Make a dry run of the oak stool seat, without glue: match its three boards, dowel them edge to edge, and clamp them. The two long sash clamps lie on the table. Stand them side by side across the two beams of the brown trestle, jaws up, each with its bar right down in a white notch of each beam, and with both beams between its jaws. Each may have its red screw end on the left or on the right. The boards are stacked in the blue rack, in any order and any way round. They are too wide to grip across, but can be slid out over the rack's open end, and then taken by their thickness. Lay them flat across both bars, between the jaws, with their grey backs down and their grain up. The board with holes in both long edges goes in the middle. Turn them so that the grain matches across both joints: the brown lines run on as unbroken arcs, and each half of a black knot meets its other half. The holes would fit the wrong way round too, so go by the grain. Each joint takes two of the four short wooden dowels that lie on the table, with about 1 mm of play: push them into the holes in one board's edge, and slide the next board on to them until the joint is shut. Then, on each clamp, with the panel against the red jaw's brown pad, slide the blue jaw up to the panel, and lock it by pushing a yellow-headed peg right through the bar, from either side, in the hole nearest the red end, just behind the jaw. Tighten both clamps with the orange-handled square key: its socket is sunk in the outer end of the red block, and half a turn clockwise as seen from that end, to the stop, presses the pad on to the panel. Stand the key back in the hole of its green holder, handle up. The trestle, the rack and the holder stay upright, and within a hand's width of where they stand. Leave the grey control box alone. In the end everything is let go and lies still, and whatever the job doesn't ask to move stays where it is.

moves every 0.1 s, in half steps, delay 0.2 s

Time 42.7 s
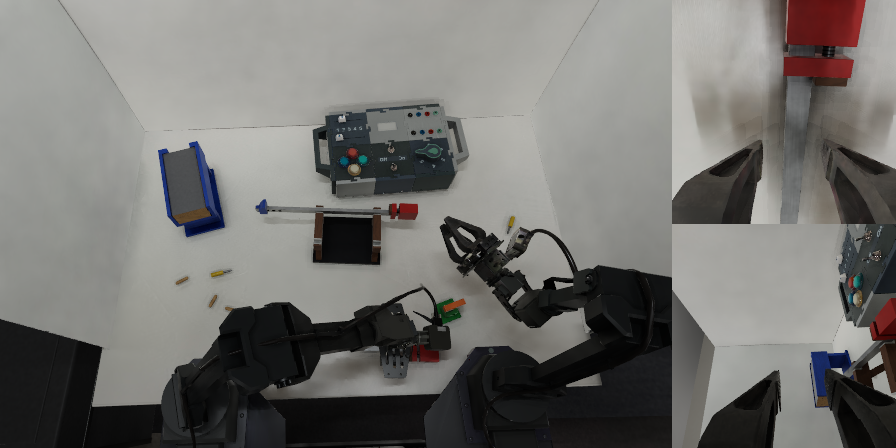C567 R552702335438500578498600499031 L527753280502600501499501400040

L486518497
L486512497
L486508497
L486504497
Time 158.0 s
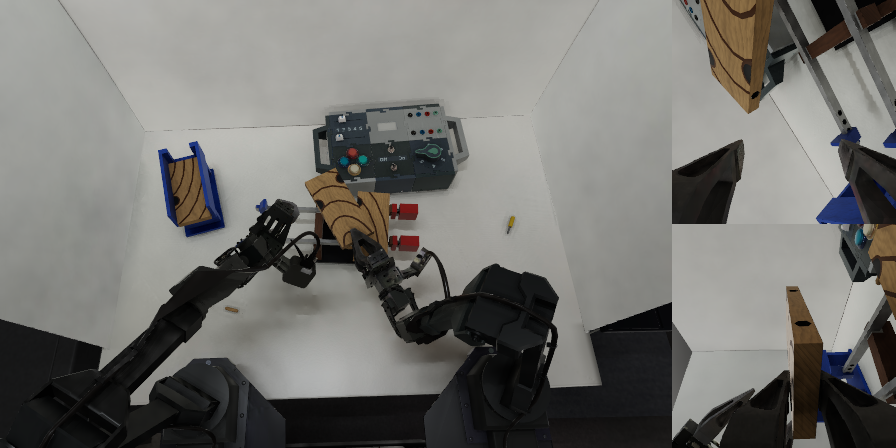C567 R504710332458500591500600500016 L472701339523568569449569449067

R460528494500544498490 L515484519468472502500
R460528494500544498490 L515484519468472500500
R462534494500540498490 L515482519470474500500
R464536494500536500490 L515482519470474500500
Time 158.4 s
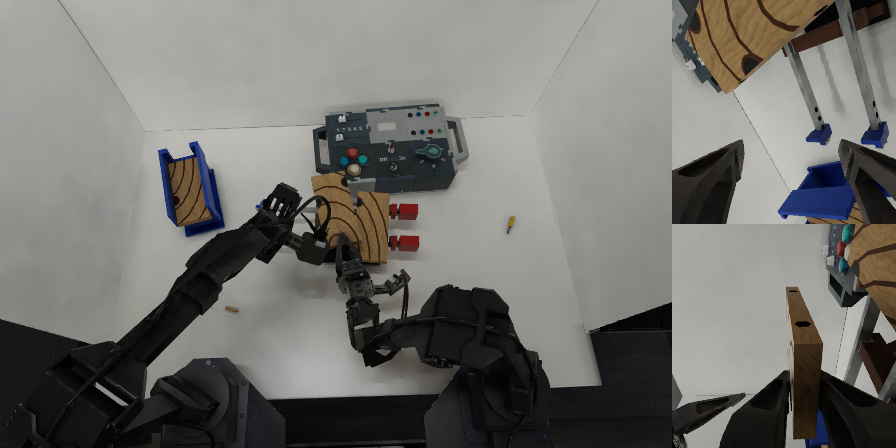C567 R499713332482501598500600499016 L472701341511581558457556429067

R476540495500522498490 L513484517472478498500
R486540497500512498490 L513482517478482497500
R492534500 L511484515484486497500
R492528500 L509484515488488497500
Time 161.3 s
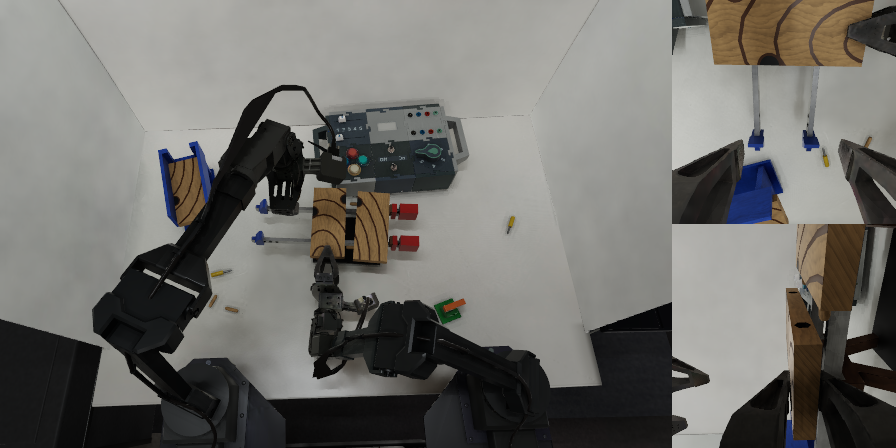C567 R492728330503501600502600499016 L475699347501600500495500400067

R498516502
R498512502
R500506502
R500502500
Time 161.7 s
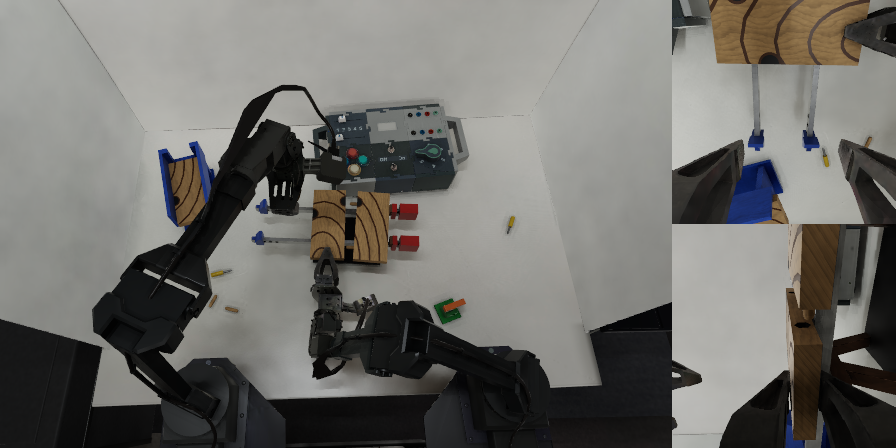C567 R492731330503501600502600499016 L475699347501600500495500400067

hold
hold
R500502502500502502521
R498500502500502502521
R500502500498500500516
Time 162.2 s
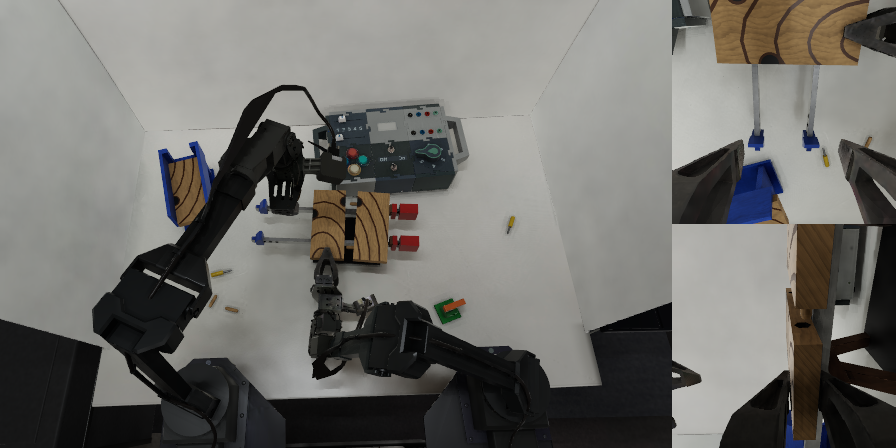C567 R492731330503501600501600499018 L475699347501600500495500400067

hold
hold
hold
hold
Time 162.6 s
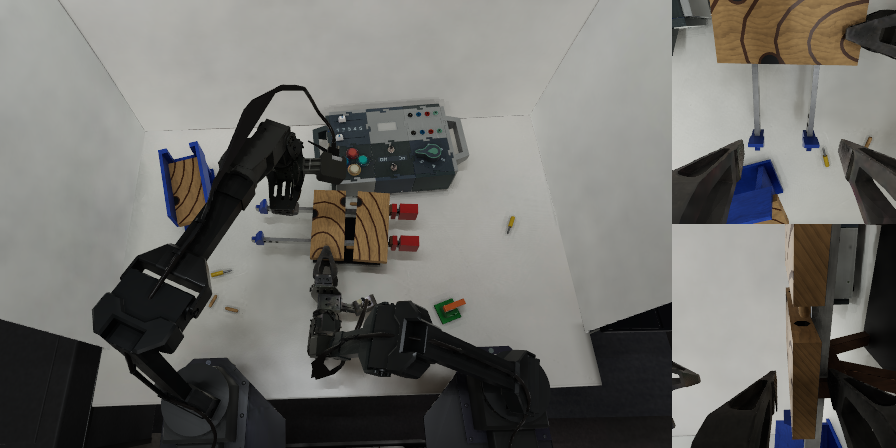C567 R492731331503501600501600499035 L475699347501600500495500400067

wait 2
R502492474490500499500
R499484448480500501500
R493456442480498501500
R493434449486496501500
R500430472498492496531
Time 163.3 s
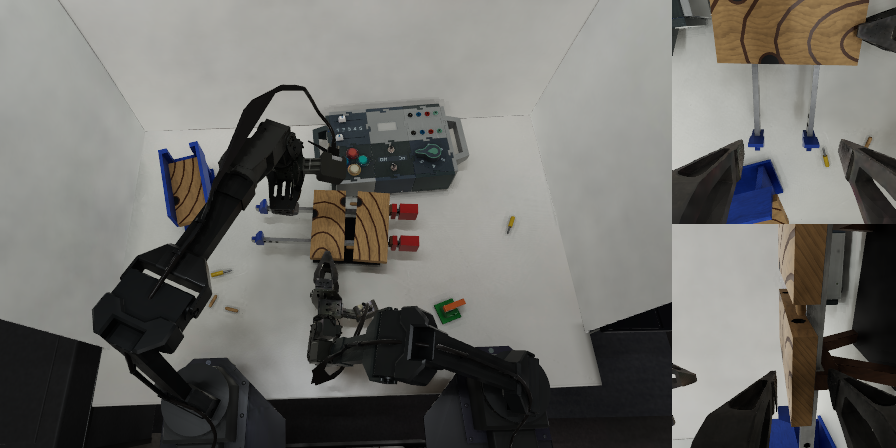C567 R492729324503510599502599490035 L475699347501600500495500400067

R503434488509488490531
R506452498517482483518
R506462502523476479500
R506466504527472478500
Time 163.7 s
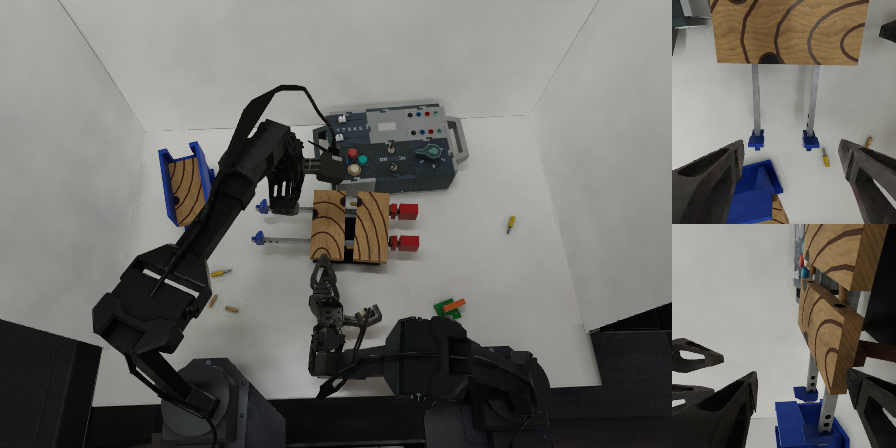C567 R492719320497508600508599492066 L475699347501600500495500400067

R508466506529472478500
R511462511529474478500
R515460511529474476500
R517454511527474476500
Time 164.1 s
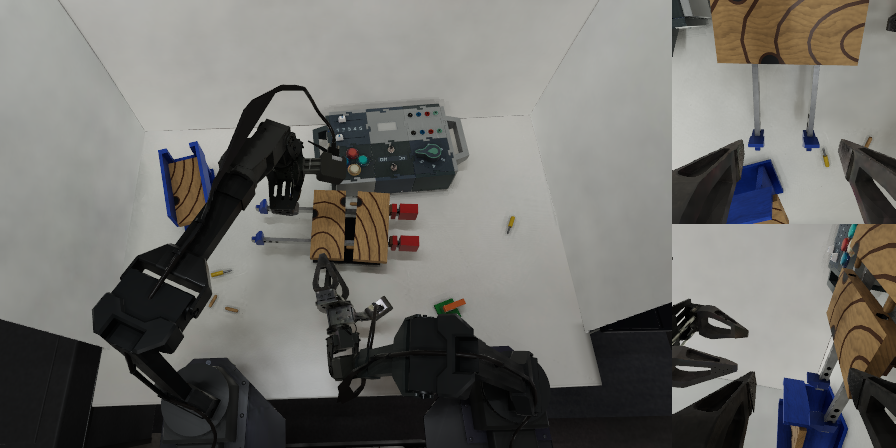C567 R492715320481495598521597509066 L475699347501600500495500400067

R517452513527474478500
R519446513527474478500
R521446511529474478500
R529448514527474478500 L504528498
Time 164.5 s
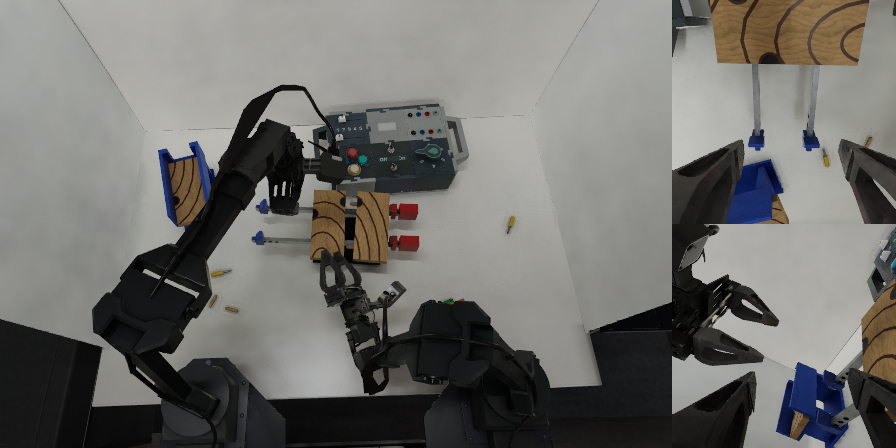C567 R495706322461483590534589532066 L475699347501600500495500400067

R533452516527472478500 L512558499
R525470512517482485500 L510554495
R535482516517482485500 L513566491
R543488515521476481500 L517580489
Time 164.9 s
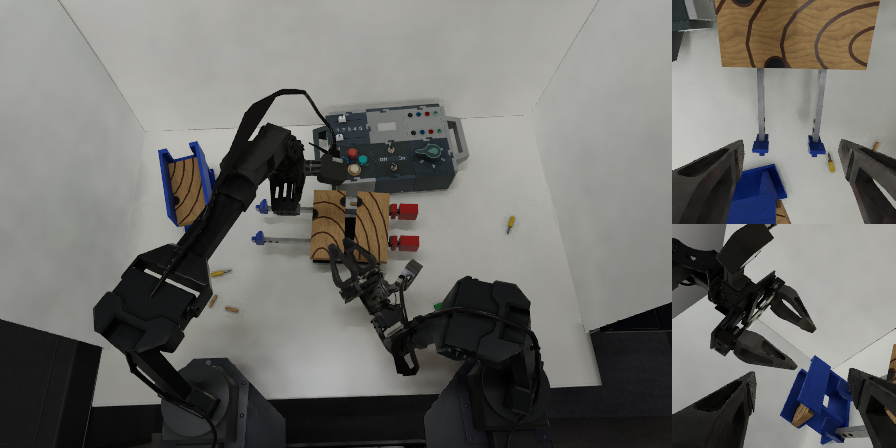C567 R500698325446476581539578549066 L476703348502600503495503400067

R568492530525478479500 L517590487494500504500
R576496535525478479500 L519590487
R574498530523474479500 L517586487
R574500528523474479500 L515582489
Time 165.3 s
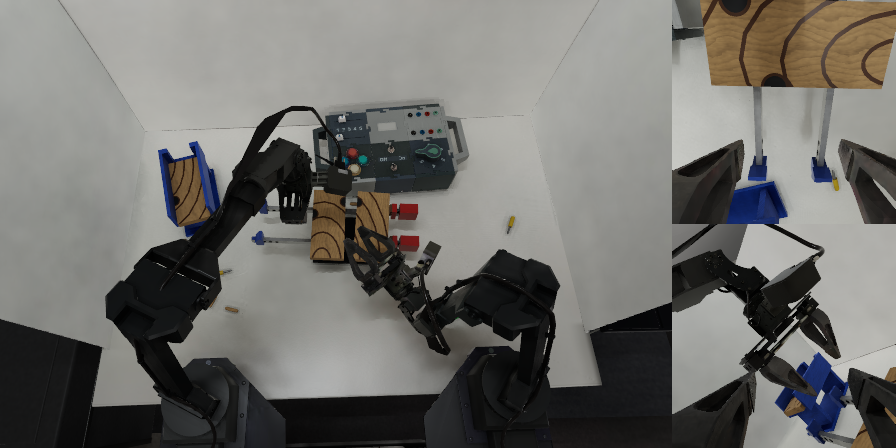C567 R507697328433473569540566564066 L478713348501600502495502400067

R577500527523474479500 L507556488
R575502526521474479500 L503532488
R555500521517482485500 L499518488
R555500523517482485500 L499516486
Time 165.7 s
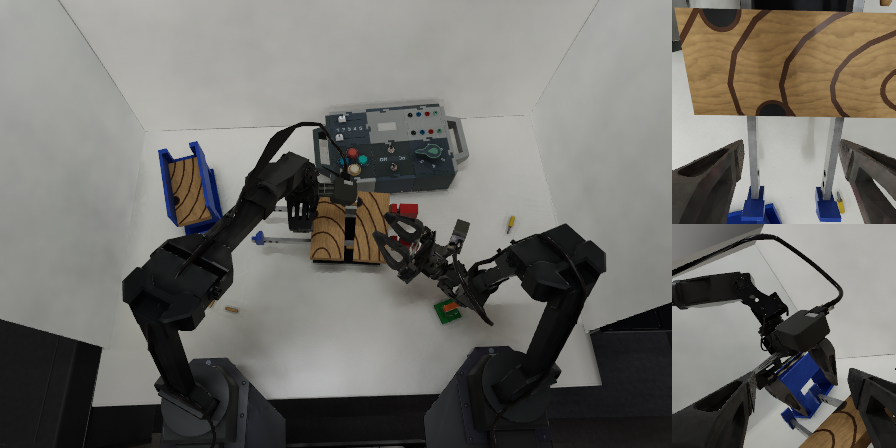C567 R521697333420474555537551578066 L480723348501600502495502400067

R557500525519478485500 L499516488
R564502532517484485500 L499516488
R566518532519484483500 L501510490
R562534528519478481500 L500506494
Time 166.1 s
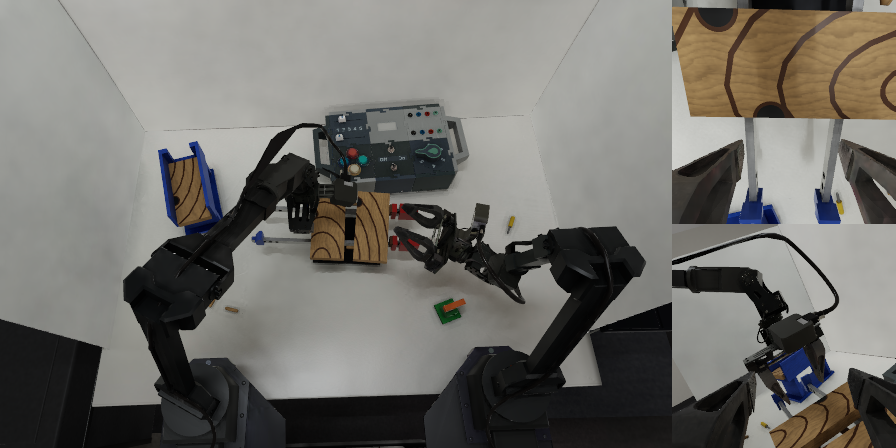C567 R533697338412477541531537588066 L480724347501600501495501400067

R549536523515482485500 L500506496
R539550520513486487500
R529568514515484485500
R529576514515484485500
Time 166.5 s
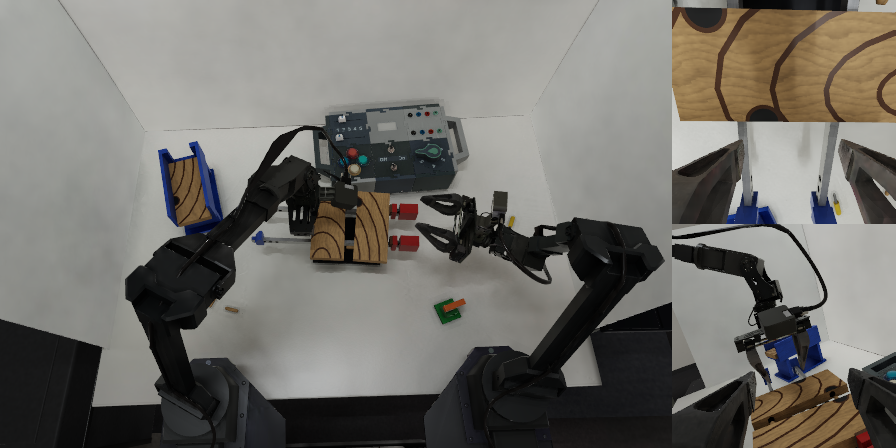C567 R540701341406482529524525594066 L480725346500600500495500400067

R531580516515484485500
R527582514513484487500
R523580513513486487500
R519560511509490490500
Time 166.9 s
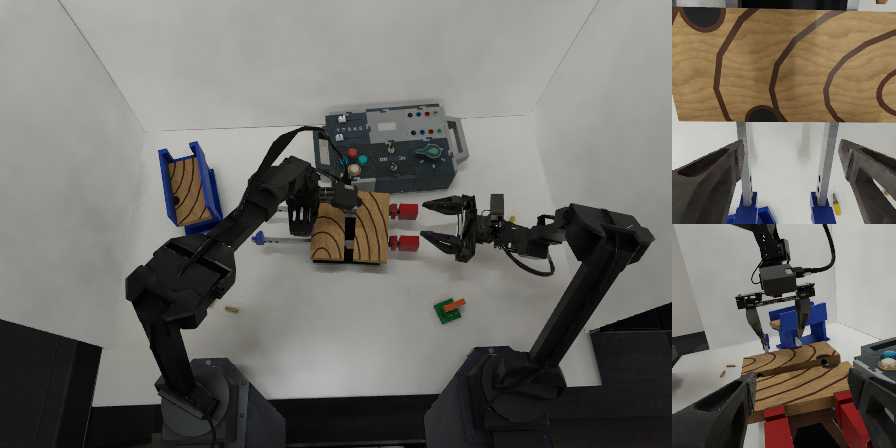C567 R544714342402489517515513598066 L480725346500600500495500400067

R517552511506492492500
R517548511506494492500
R516544509506494492500
R516536509504496494500
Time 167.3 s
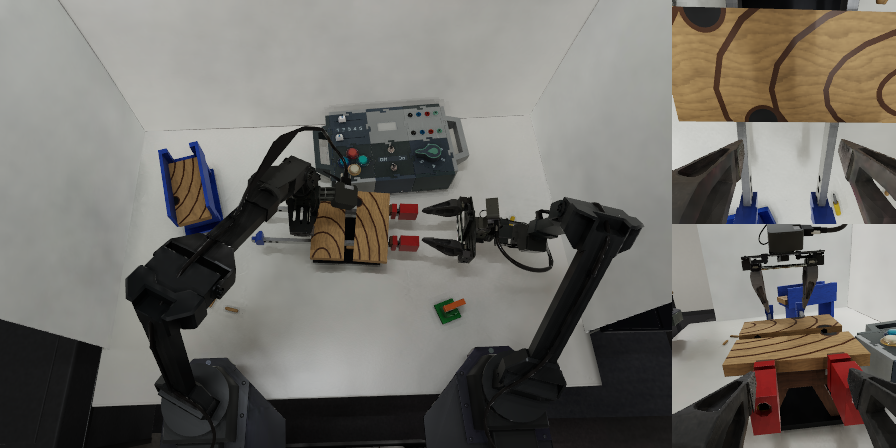C567 R546725343400495507507505600066 L480725346500600500495500400067

R514530509504498496500
R512526509
R512522507502500498500
R512520509500498496500
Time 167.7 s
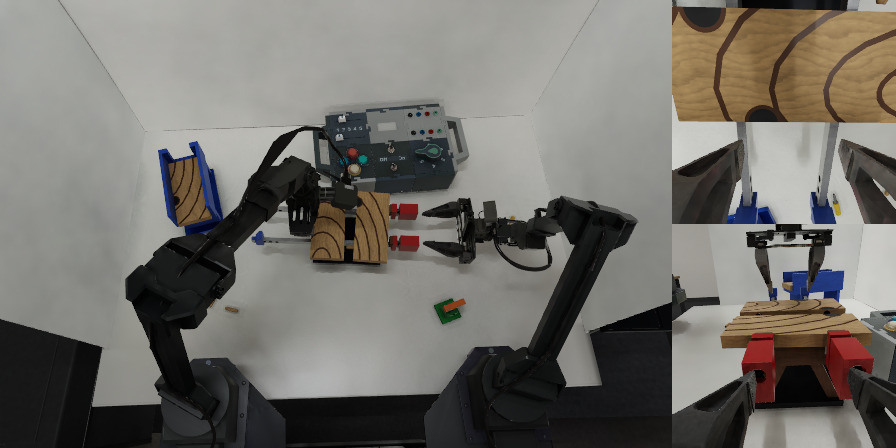C567 R548730344400498504504501600066 L480725346500600500495500400067

R512520509
R510520509502500498500
R510516507
R508510506
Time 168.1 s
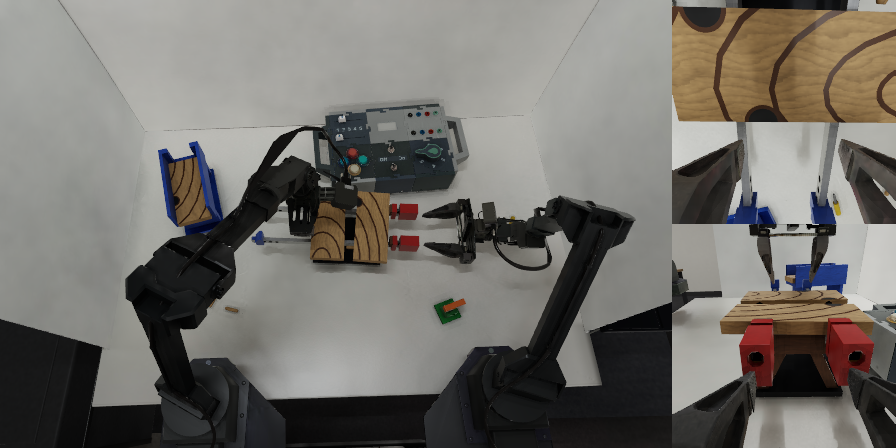C567 R548733344400499502502499600066 L480725346500600500495500400067

R508504506
R508504506
R506504506
R506502504
R504502504
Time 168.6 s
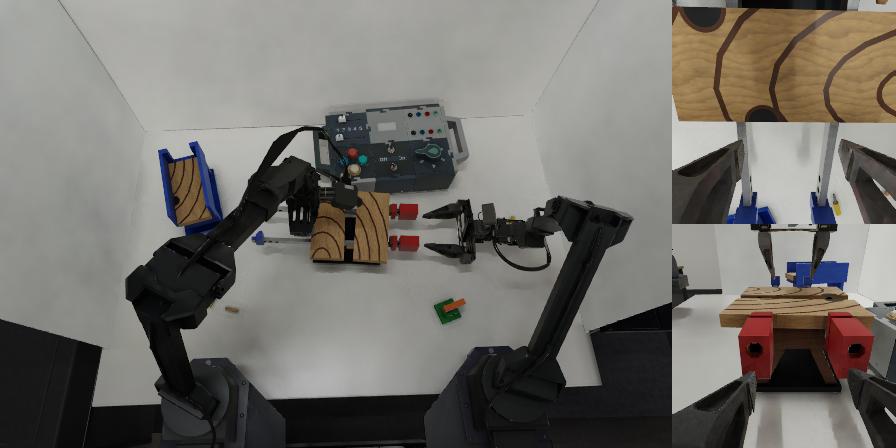C567 R549734344400500502502498600066 L480725346500600500495500400067

hold
hold
hold
hold
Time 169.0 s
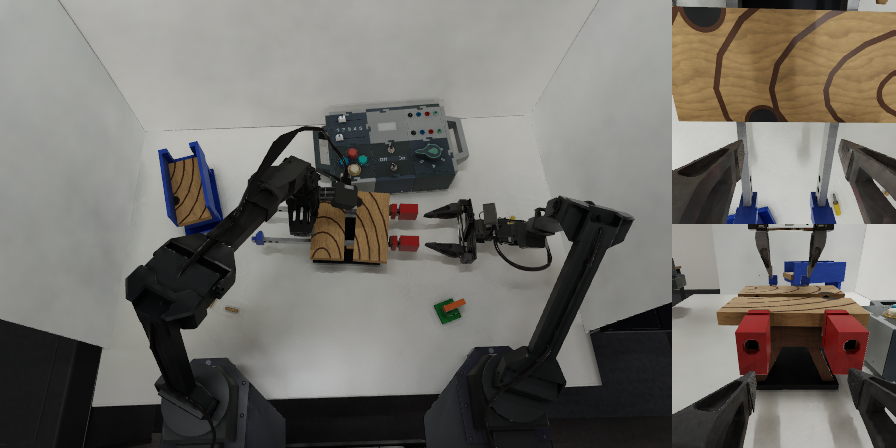C567 R550734345400499503503499600066 L480725346500600500495500400067

R496498500 L500506500
R492498500 L502512500
R490500499 L502516500
R490500497 L502516498
R484498497 L504516498
R482500495 L506516498
R482498495 L506514498
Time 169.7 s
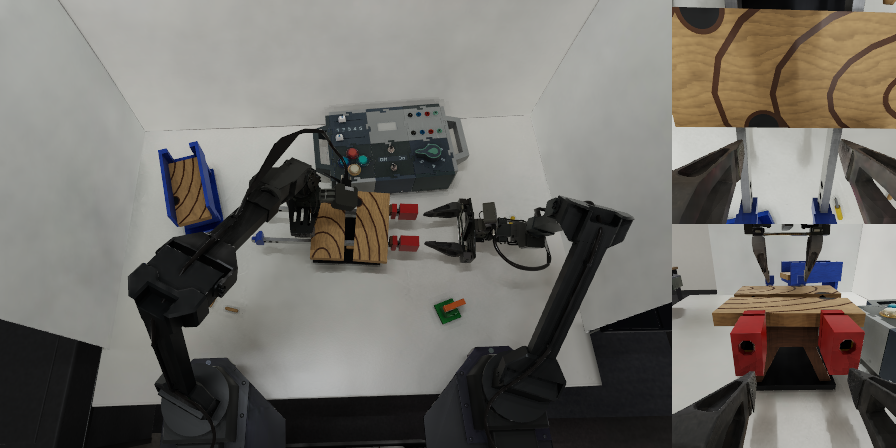C567 R549735346400500504504499600066 L481727347500600500495500400067

R480498495498498498500 L510510499
R478498495 L512508499
R482498495 L510504499
R488494495 L514500501
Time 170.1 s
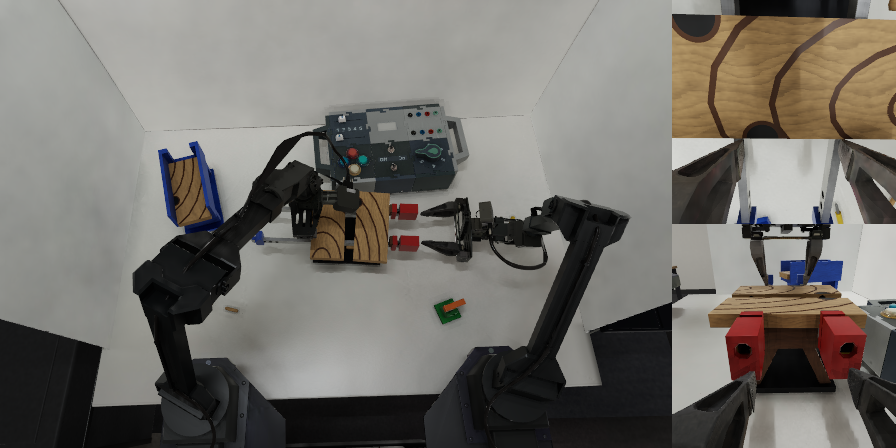C567 R547735346400500504504499600066 L482729346500600500495500400067

R492494496 L516498505
R494494496 L516498503
R494494496 L520496503
R494494494 L524496503
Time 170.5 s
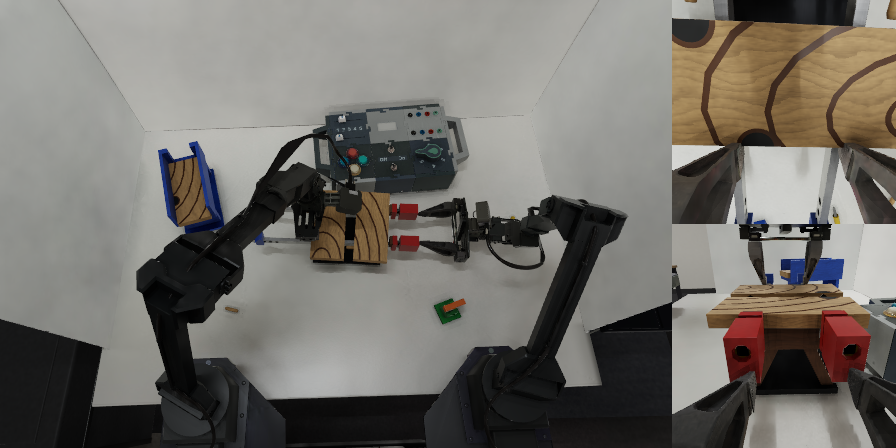C567 R546735346400501504504499600066 L483730346500600499495499400067

R494494496 L522496503
R496494498 L524494503
R498496498 L524494503
L522496503
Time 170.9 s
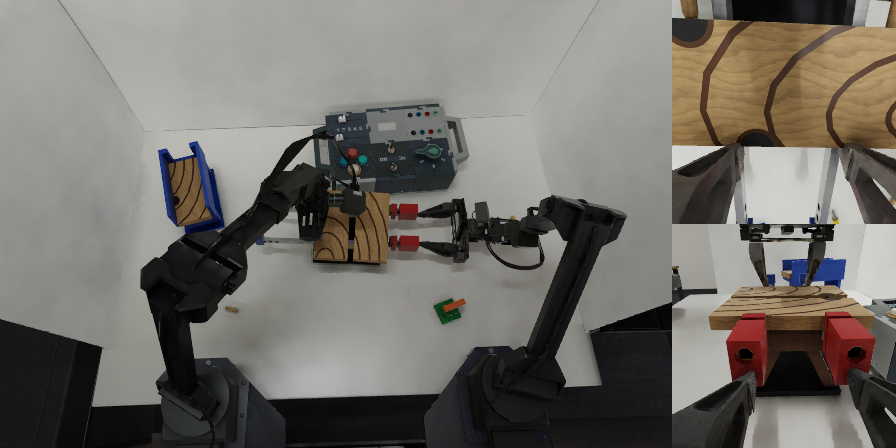C567 R545735345400500503503500600066 L485730346499600499495499400067

L524496501
L524496501
L524494503
L518494503
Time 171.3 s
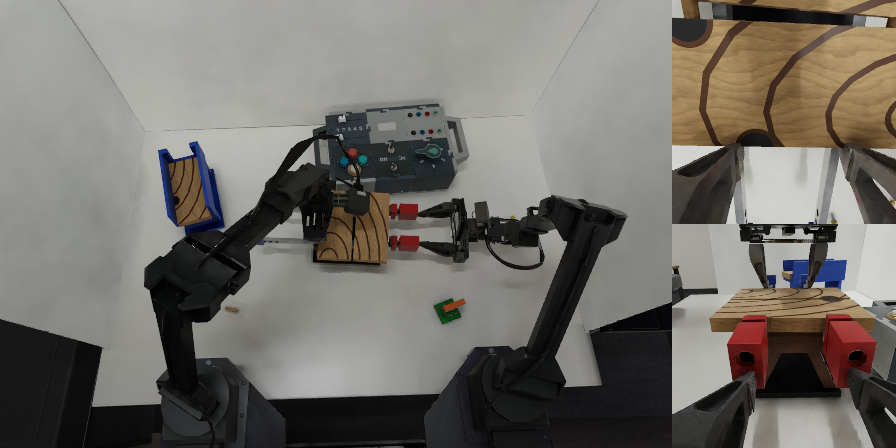C567 R545734345400501503503499600066 L487730345499600499495499400067

L514494503
L512494505
L510494505
L512494505
L508494504
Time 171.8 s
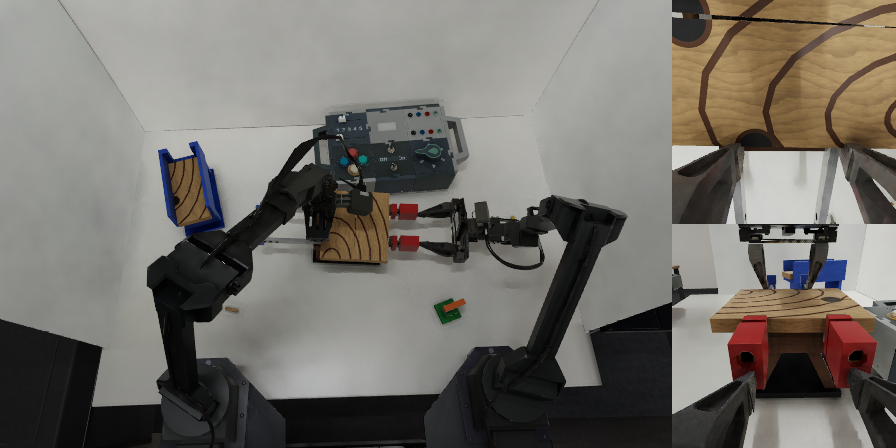C567 R545734345400501503503499600066 L488730345499600499495499400067

L506498502
L504498502
L504498502
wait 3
L494476498
L486452493
L463436476502504500460
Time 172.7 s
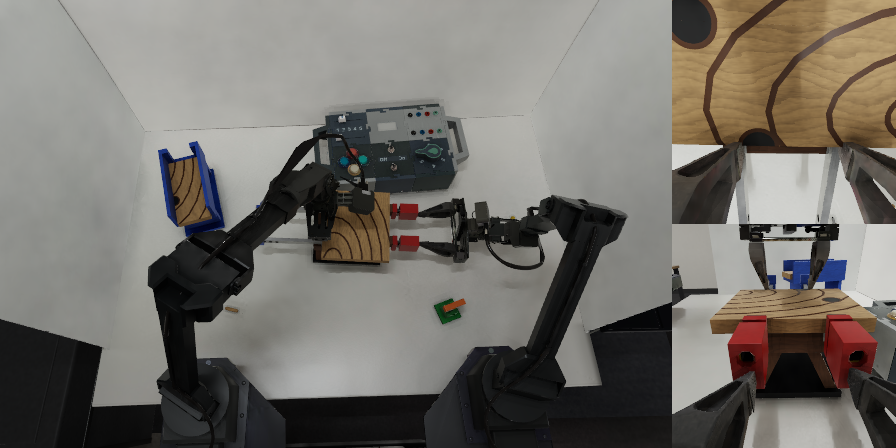C567 R545734345400501503503499600066 L489730346500600500495500400067

L442430465502504500460
L423454451500504502471
L413478447498502502490
L409492445498502502500
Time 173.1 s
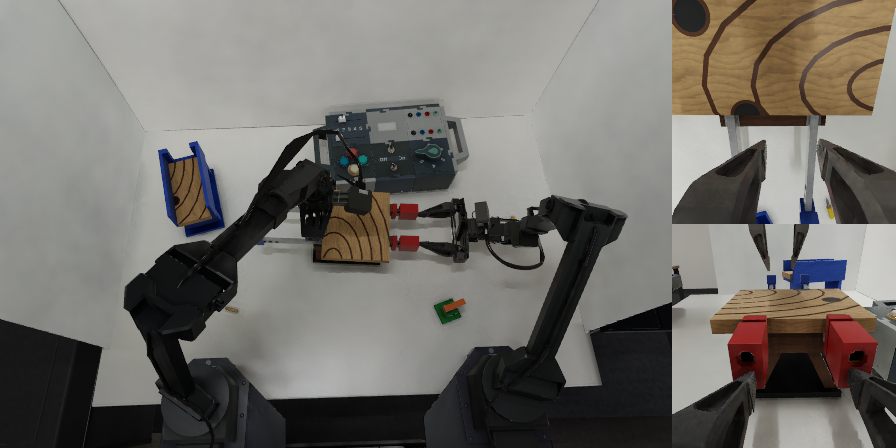C567 R545734345400501503503499600066 L485718340501600502491502400027

L432500460
L434502460
L427508452496500504500
L417508445496502504500
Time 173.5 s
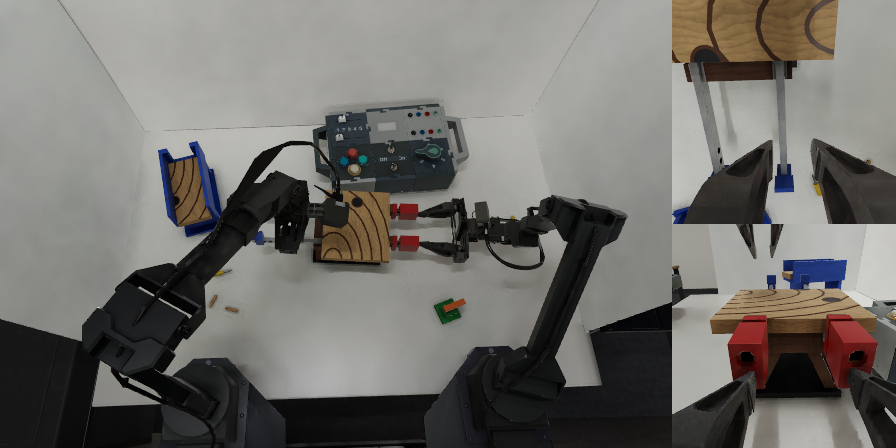C567 R545734345400501503503499600066 L476716334502600502489503401025

L432510456
L433510454
L427512448496502504500
L417510441496502504500
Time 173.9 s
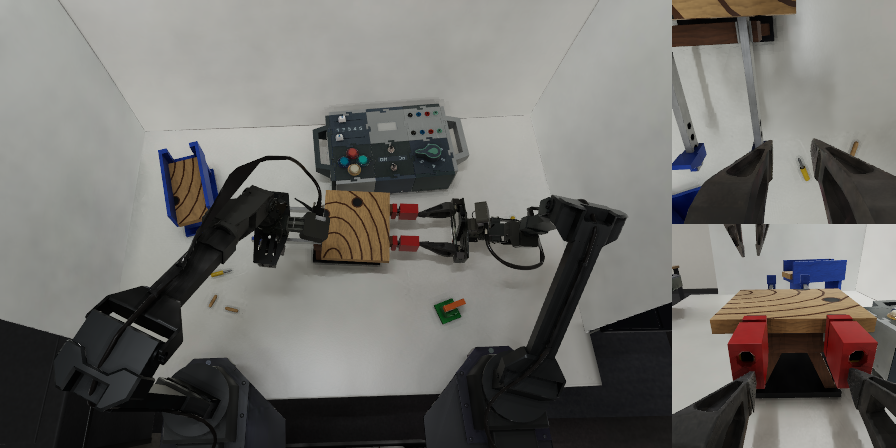C567 R545734345400501503503499600066 L466716326502600503486503401025

L435512454494500504500
L437516452494500504500
L431520446494502504500
L420522437494502504500
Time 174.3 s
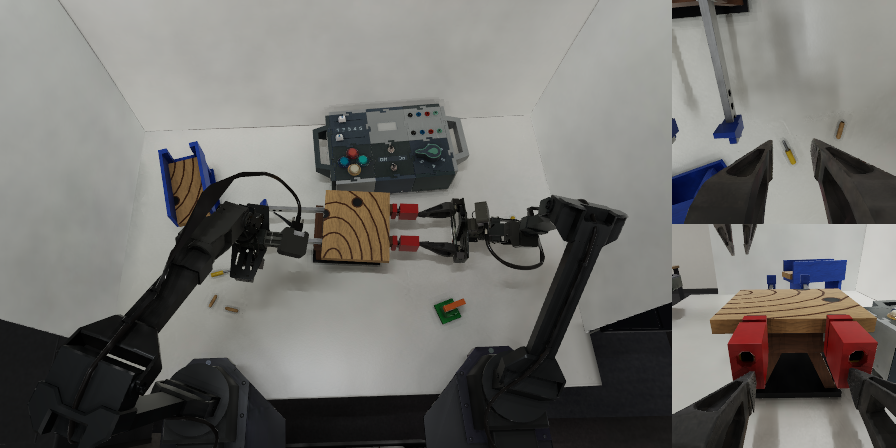C567 R545734345400501503503499600066 L456716319501600503484503401025

L441518454494498502500
L448536457494498502500
L447556453492502504500
L445560453492502504500
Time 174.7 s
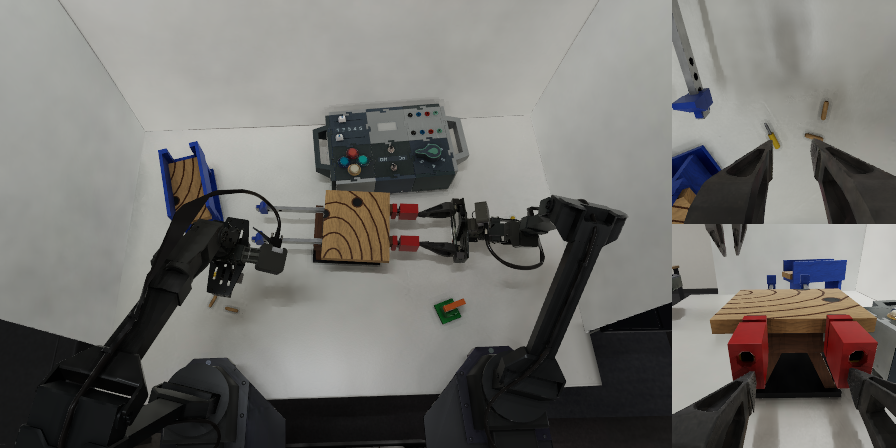C567 R545734345400501503503499600066 L447717313501600504481504402025

L452572457492500504500
L460582462494502502500
L464588462492502502500
L470570464492500502500
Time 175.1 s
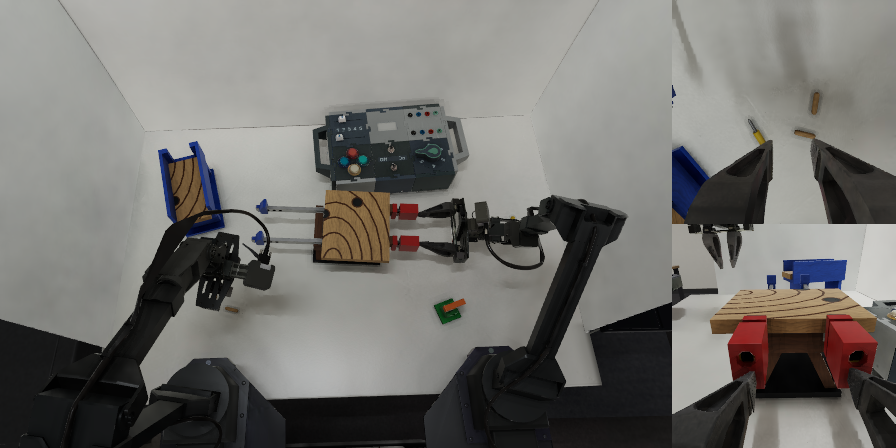C567 R545734345400501503503499600066 L441725309501600504479505402025

L474562464490500501500
L476556467490500501500
L478554467490498501500
L480546467492498502500
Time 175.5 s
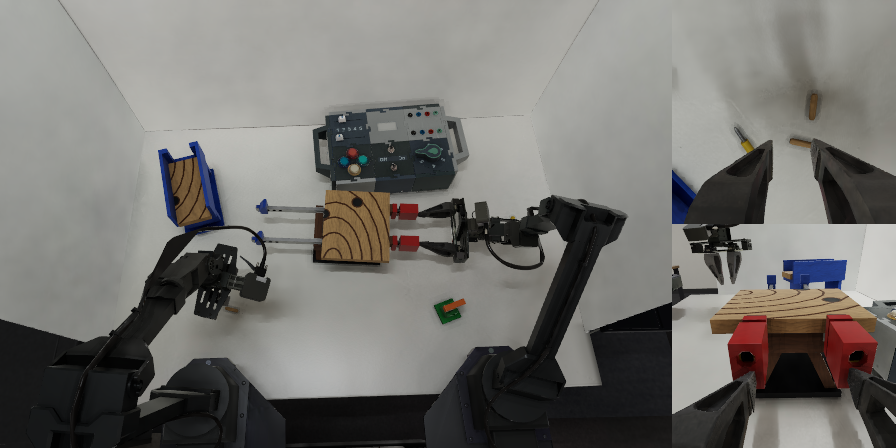C567 R545734345400501503503499600066 L438735307501600505476505403025

L482540467492500502500
L484536467490500501500
L484532467490498501500
L486530467490498501500
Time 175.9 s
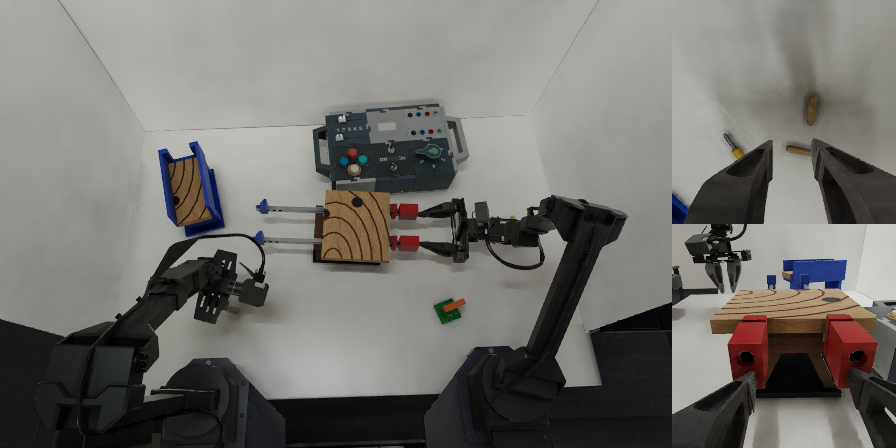C567 R545734345400501503503499600066 L436742307501600505475505403025

L486530467490498501500
L486530465490498501500
L486524467490498501500
L486518467490498501500
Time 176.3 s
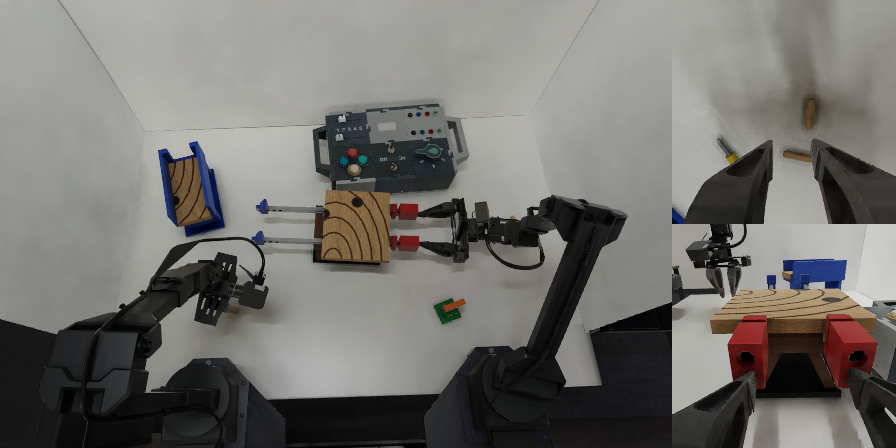C567 R545734345400501503503499600066 L435745306500600505475505403025

L488514469490500499500
L490514469490500499500
L490514469490498501500
L490512469490498501500
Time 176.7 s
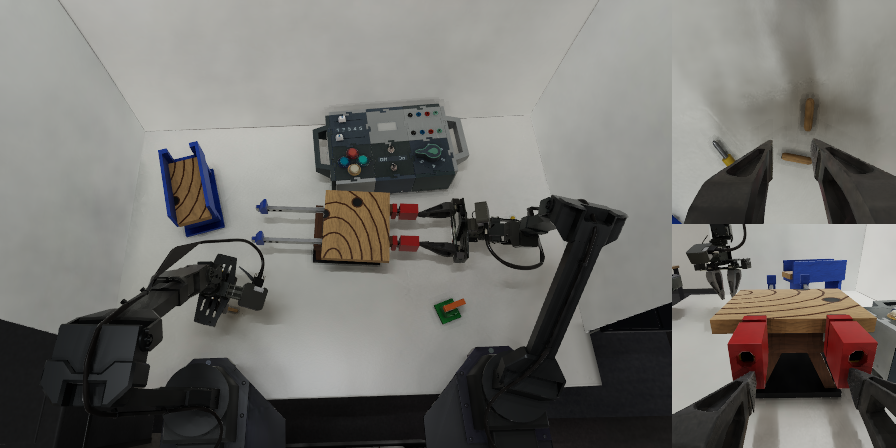C567 R545734345400501503503499600066 L435745306501600505474505403025

L493510478494498502500
L495506484
L498502494
L498502496
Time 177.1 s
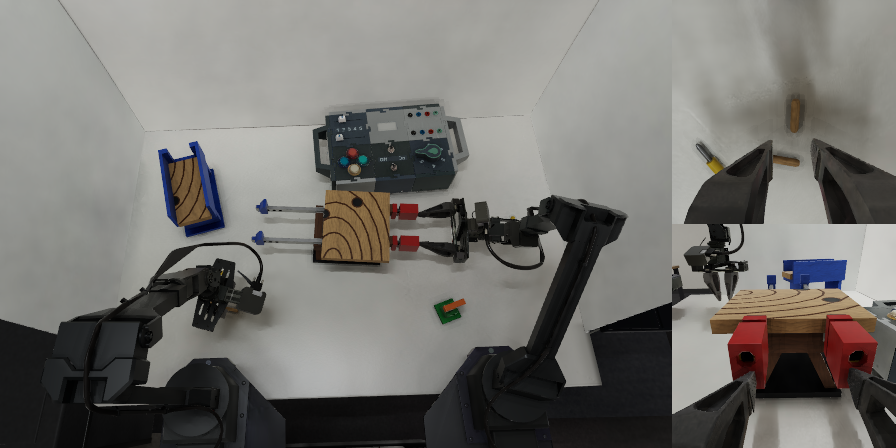C567 R545734345400501503503499600066 L434747303500600501475501403025

hold
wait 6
L498516500
L498528500498498500500
L496532500
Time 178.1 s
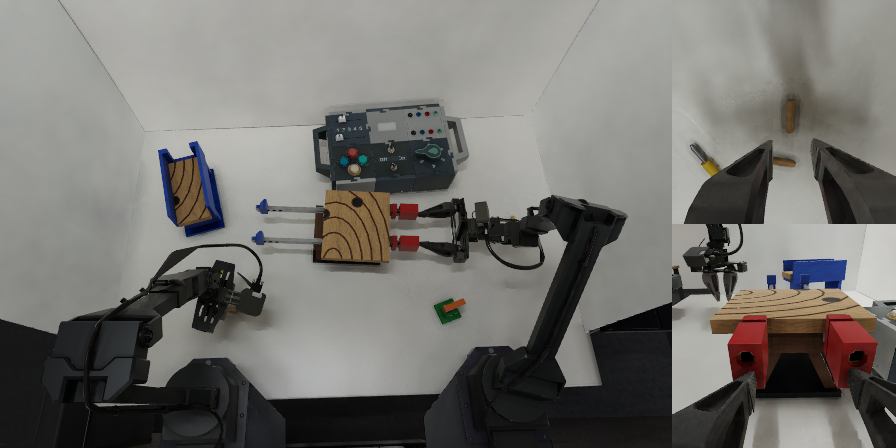C567 R545734345400501503503499600066 L434748302500600501475501403025

L498520502
L498516502
L498516502
L500518502
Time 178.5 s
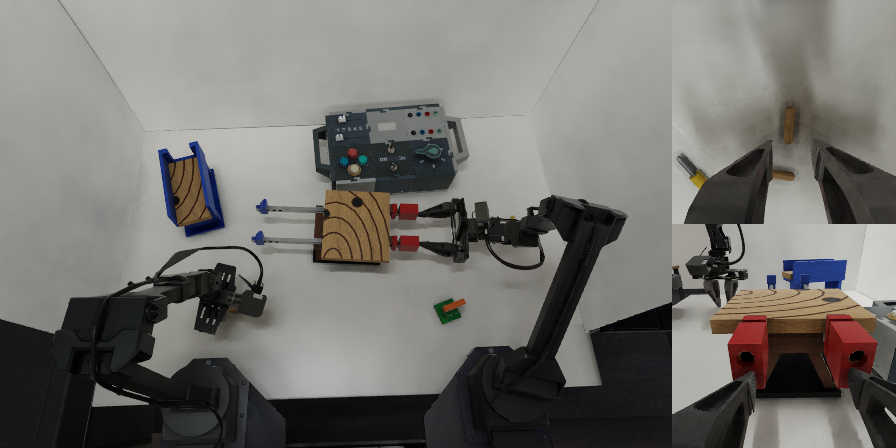C567 R545734345400501503503499600066 L433752302500600500476500403025

L500516502
L500516502
L500516502
L498512502
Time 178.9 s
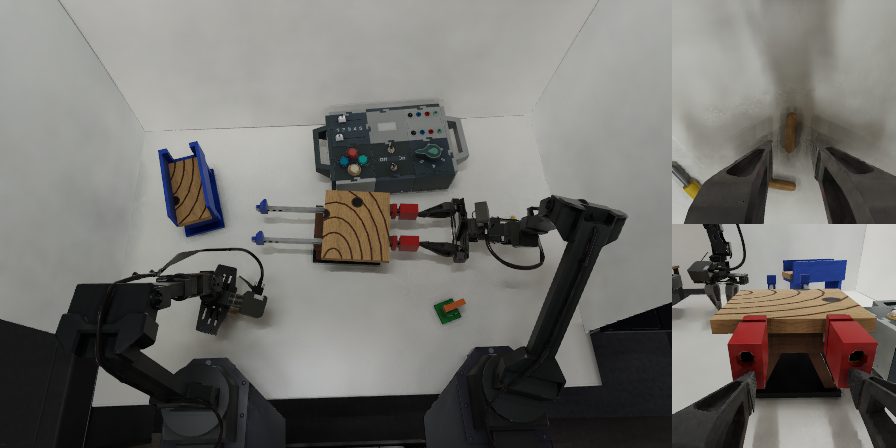C567 R545734345400501503503499600066 L433756302500600500477500403025

L498506502
hold
hold
hold
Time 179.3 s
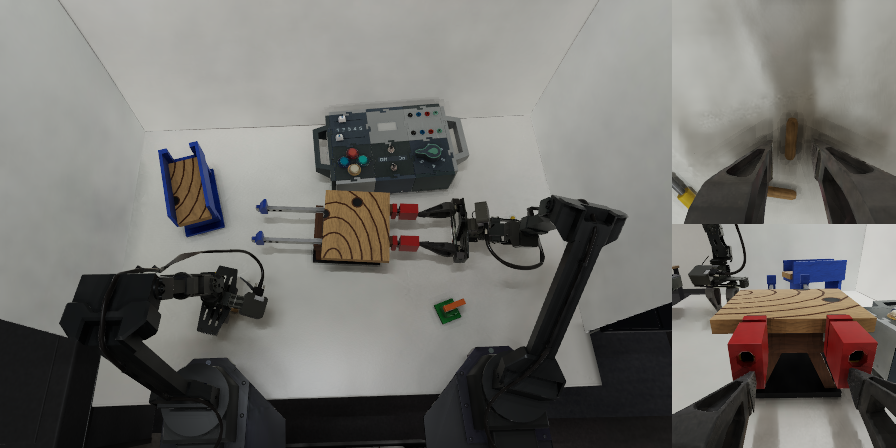C567 R545734345400501503503499600066 L433757302500600500477500403025

hold
L500500502502500500475
L500500502502500500475
L500500502500500500488
L500500500500500500495
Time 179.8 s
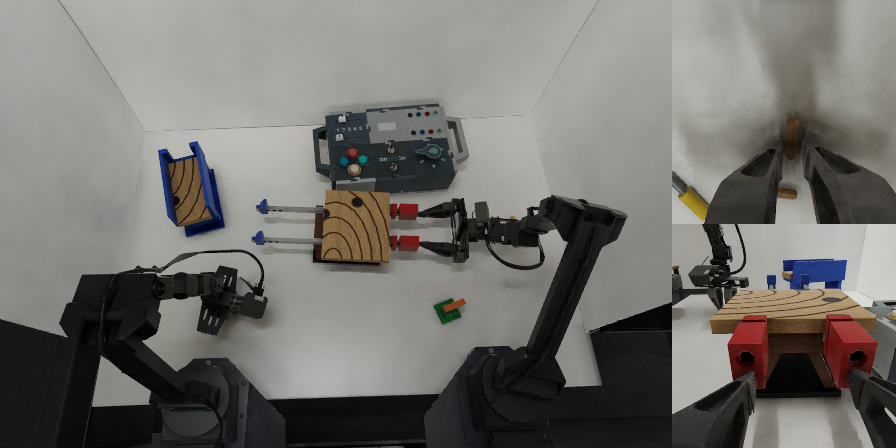C567 R545734345400501503503499600066 L433757302500600500476500403009

L500500498500500500495
L500500500500500500495
L504462502
L506422506500498500495
L513396515500496500495
L518386527502496500495
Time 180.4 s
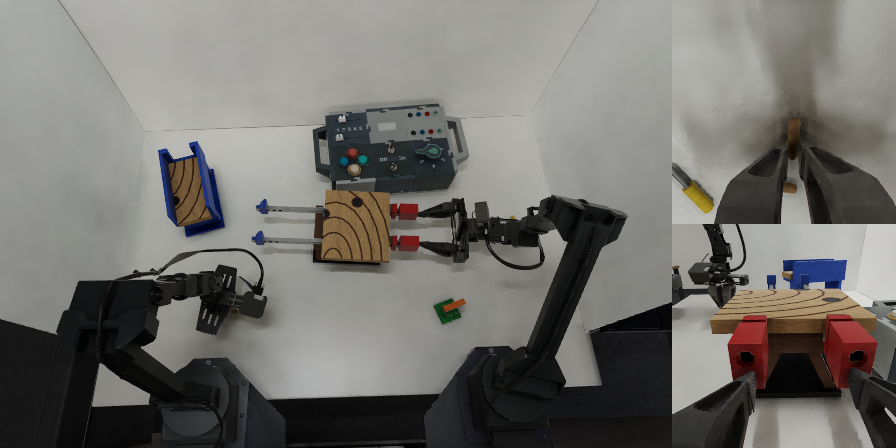C567 R545734345400501503503499600066 L433753302500600500477500403006

L524382533502496500495
L528380538502496500495
L533388544502496498495
L539396550502496498495
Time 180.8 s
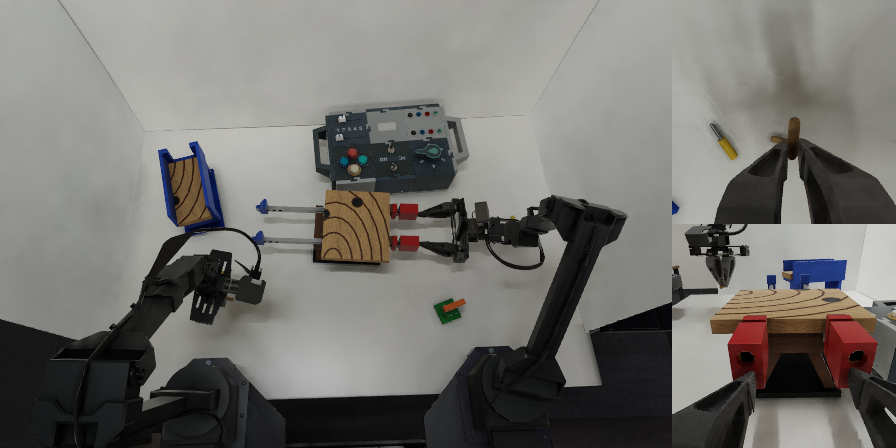C567 R545734345400501503503499600066 L436734305500600499481499402006

L547424561502496500495
L554448567502496500495
L548468561
L550480563504498498495
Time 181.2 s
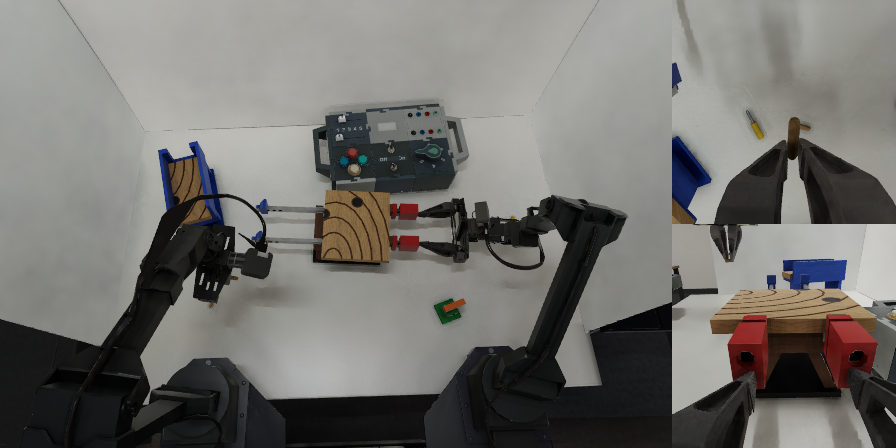C567 R545734345400501503503499600066 L443718314500600499485499401006

L554486569
L560488574504496498495
L562490574
L564488576504496498495
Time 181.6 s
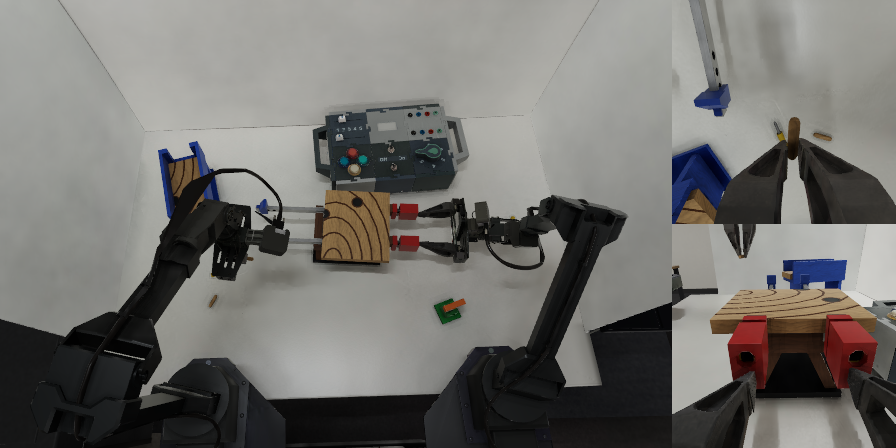C567 R545734345400501503503499600066 L450717324500600498487498401006

L562488574
L564488574504498498495
L564488574504498498495
L564486574506496498495
